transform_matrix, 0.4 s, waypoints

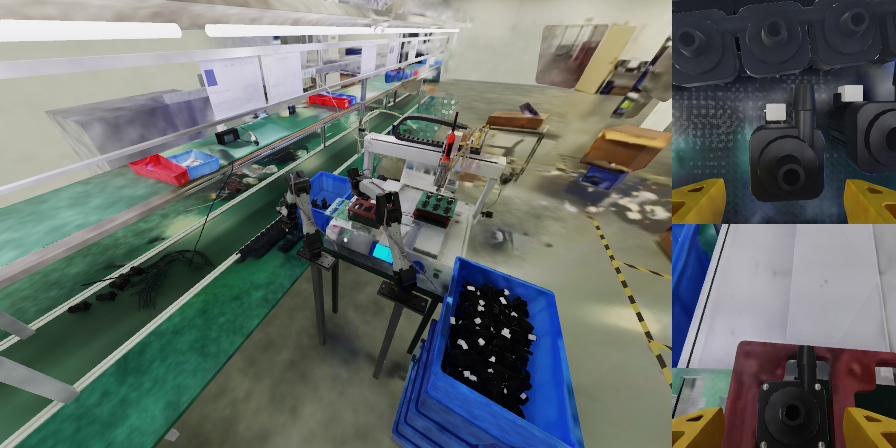R 438 170 323, 77 6 -63, 9 -100 2, 53. L 198 565 96, 13 38 -92, 99 -14 8, 52. Camera -639 -262 1052, 66 38 -64, 50 -87 0
right matrix: 0.627 0.085 0.774 0.438 0.067 -0.996 0.055 0.170 0.776 0.017 -0.630 0.323; gripper: 0.053
left matrix: 0.093 0.987 0.131 0.198 0.915 -0.137 0.379 0.565 0.392 0.084 -0.916 0.096; gripper: 0.052

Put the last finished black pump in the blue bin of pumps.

right matrix: 0.637 0.099 0.764 0.441 0.075 -0.995 0.067 0.169 0.767 0.014 -0.642 0.297; gripper: 0.052
left matrix: 0.110 0.985 0.134 0.201 0.915 -0.153 0.374 0.564 0.389 0.082 -0.918 0.068
